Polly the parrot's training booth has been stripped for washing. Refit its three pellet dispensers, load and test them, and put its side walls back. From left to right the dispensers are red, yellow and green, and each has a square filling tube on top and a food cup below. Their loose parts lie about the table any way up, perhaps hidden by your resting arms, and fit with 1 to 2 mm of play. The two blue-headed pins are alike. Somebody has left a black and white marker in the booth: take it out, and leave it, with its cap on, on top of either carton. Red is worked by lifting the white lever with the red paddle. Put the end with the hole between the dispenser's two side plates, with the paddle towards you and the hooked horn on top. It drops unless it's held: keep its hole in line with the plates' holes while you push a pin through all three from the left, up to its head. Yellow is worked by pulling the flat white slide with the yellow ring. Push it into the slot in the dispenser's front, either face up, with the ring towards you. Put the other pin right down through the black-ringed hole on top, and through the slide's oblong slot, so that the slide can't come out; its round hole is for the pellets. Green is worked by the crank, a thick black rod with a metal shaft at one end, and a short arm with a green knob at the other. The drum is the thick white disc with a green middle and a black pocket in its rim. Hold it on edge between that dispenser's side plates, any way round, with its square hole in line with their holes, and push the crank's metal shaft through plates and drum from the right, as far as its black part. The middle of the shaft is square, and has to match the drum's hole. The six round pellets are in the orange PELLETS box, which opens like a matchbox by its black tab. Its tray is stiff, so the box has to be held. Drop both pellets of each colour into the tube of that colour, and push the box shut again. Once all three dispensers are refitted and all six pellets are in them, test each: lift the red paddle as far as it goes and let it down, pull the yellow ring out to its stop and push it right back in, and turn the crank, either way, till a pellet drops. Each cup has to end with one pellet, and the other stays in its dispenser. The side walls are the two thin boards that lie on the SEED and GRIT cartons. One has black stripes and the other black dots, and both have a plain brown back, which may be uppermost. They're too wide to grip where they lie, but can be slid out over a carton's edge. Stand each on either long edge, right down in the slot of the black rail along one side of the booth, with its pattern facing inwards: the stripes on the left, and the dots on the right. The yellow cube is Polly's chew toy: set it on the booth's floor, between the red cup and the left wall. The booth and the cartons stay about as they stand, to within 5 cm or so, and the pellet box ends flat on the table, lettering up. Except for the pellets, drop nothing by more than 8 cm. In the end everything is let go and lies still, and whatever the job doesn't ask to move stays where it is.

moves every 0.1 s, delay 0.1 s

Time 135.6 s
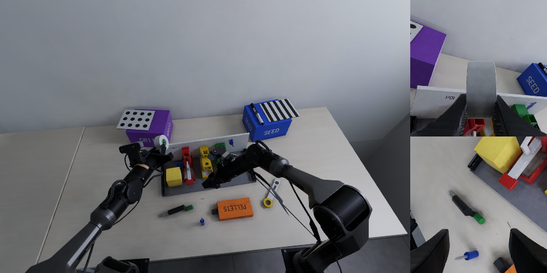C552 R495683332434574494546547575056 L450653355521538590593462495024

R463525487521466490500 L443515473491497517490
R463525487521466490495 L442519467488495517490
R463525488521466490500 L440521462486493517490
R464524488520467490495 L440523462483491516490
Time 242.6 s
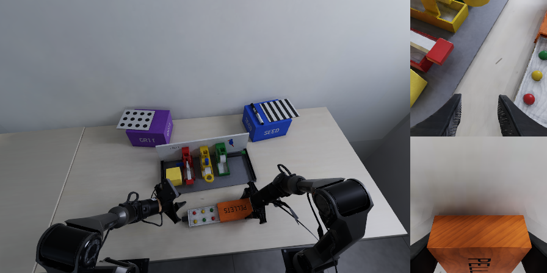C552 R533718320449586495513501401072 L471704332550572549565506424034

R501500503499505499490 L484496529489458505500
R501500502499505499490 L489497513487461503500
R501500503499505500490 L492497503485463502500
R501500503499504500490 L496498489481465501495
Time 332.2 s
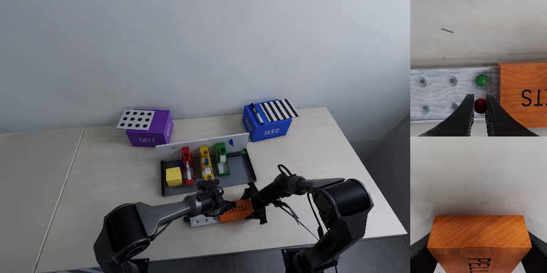C552 R533718319449586494513501401072 L500706322502598519600497506012

R501499505500505500490 L482465561508518493500
R500499504500505499490 L478462561511519494500
R500500504500505499490 L474461561514519495500
R500499504500505500490 L471463560515518497500
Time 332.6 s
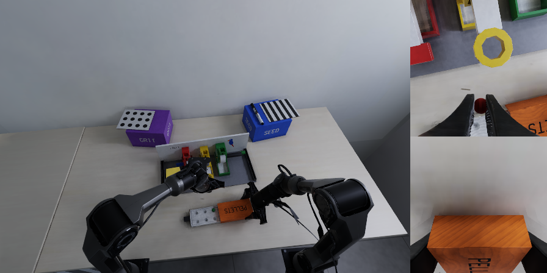C552 R533718319449586494513501401072 L492694342512596526599491487012

R501499504500505500490 L468465561516518499500
R501500504500505499490 L470474560515516501500
R500500504500504499490 L473481560514514502500
R500499504500505499490 L478490552512511503500
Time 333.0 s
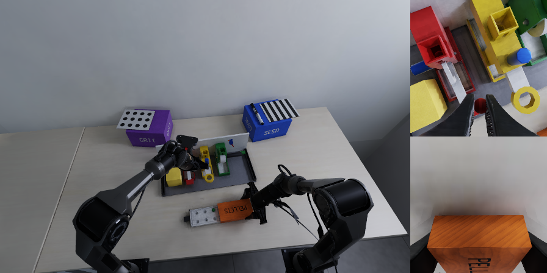C552 R533718319449586494513501401072 L480683361517591538595495469012

R501499505500505500490 L482498544509509503500
R501499505500505500490 L489509529506506502500
R500499504500505500490 L495515518503504501500
R500500504500505499490 L500518510
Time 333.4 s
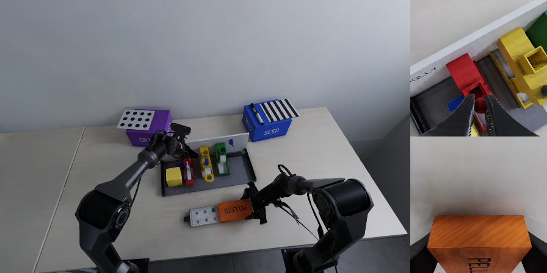C552 R533718319449586494513501401072 L474683371518588543592501461012

R500500504500504499490 L501520505
R501500504500505499490 L502517502
R501499505500505500490 L502512501
R501499505500505500490 L502508501
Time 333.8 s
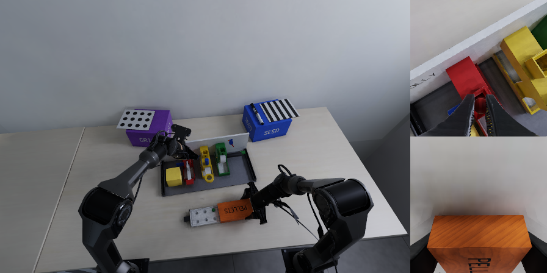C552 R533718319449586494513501401072 L475687372518588543592501460012

R500499504500505499490 L502507501
R500499504500505499490 L501507501
R500499504500505500490 L501507501
R501499505500505500490 L502507500
R501499505500505500490 L502507500
R500500504500504499490 L501507501
R500500504500504499490 L501507501
R500499504500505500490 L501507501
R501499505500505500490 L502506501
R500500504500505499490 L502506501
R500500504500504499490 L501507501500500500514
R500499504500505500490 L501507501500500500509
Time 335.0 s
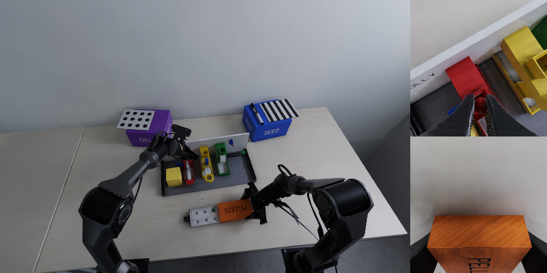C552 R533718319449586494513501401072 L475687372518588544592501460017

R501499505500505500490 L502506501
R501499505500505499490 L502506501
R500500504500504499490 L501507501
R500500504499505500490 L501507501
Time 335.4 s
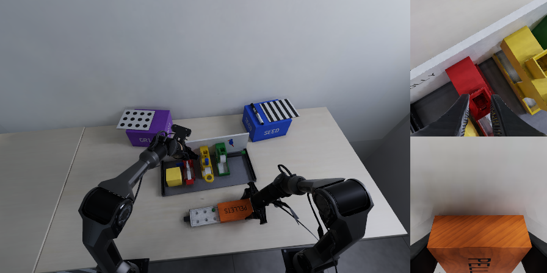C552 R533718319449586494513501401072 L475687372518588543592501460022

R500499505500505500490 L501506501
R500499504500505500490 L502506501
R500499504500505500490 L501496500
R500500504500504499490 L502485500
R500500504500504499490 L511486487497497498500
R500499504500505499490 L520489475494494497500
R501499505500505500490 L530502456491489496500
R501499505500505500490 L535512443488486496500
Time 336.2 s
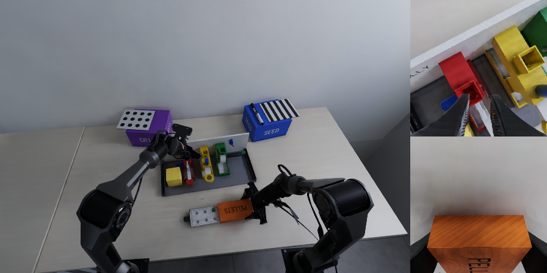C552 R533718319449586494513501401072 L480683366518590540594496465022

R500499504500505499490 L533521435486483498500
R500499504500505500490 L530526432486482500500
R500499504500505500490 L528531434487481502500
R500499505500505499490 L528535436487480504500
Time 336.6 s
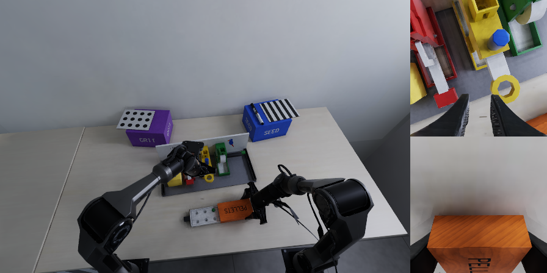C552 R533718319449586494513501401072 L491690345514595529598490484022

R500500504500504499490 L525537441489480505500
R500499504499505500490 L522540445490481507500
R501499505500505500490 L515537454493484508500
R500499504500505500490 L510532462495486508500
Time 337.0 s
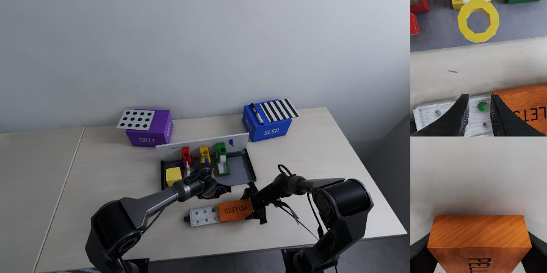C552 R533718319449586494513501401072 L501700327505598520600494505022

R500499504500505499490 L504524474497490506500
R500500504500505499490 L500518482498493505500
R500500504499505500490 L497512490499496504500
R501499505500505500490 L496510494500498504500
